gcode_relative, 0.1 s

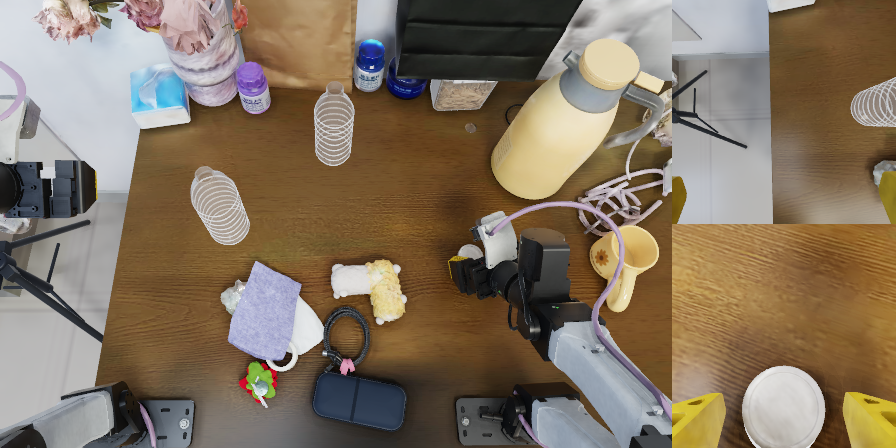R 269 -261 38, 64 25 -73, 36 -93 0, 60. L 274 350 303, 48 -1 -88, -1 -100 0, 94. Camera 1 1 852, 37 -2 -93, -1 -100 2

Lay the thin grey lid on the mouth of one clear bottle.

T1 G91 G1 X0.0 Y0.0 Z-2.2 A0.0 B0.0 C0.0 S59.6
